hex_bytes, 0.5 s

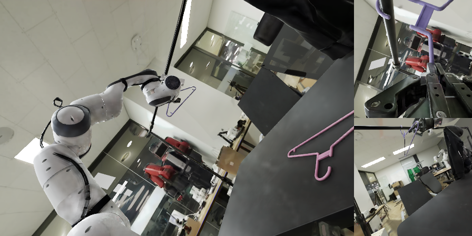R 413 -312 1023, 15 -19 97, 33 93 13, 6. Camera 327, 31 -19 93, 53 85 0

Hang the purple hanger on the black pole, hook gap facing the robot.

7FF80380A800800800FFF
